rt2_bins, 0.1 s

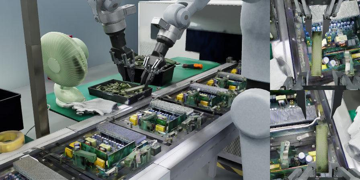R 415 106 122, 11 56 -82, 98 -19 1, 22. L 423 183 161, -5 -29 -96, -99 17 0, 43. Camera -253 948 449, 61 -73 -31, -76 -64 0

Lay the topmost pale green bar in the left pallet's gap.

0 128 128 128 128 128 128 255 128 128 128 128 128 128 145
